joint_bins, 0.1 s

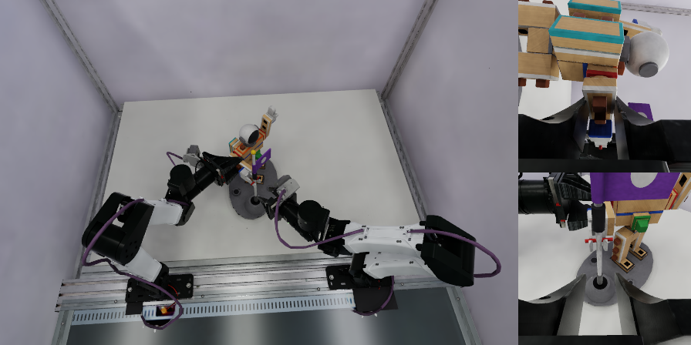R joints 63 63 20 37 25 0, 218 -31 168, 78 62 -11, 62 -78 3, 40. L joints -25 92 27 64 23 -94, 326 49 181, 68 -74 -1, 7 5 100, 31. Camera -179 4 974, 50 -2 -86, -6 -100 -1

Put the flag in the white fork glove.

128 128 127 129 129 128 109 127 126 129 125 127 138 73
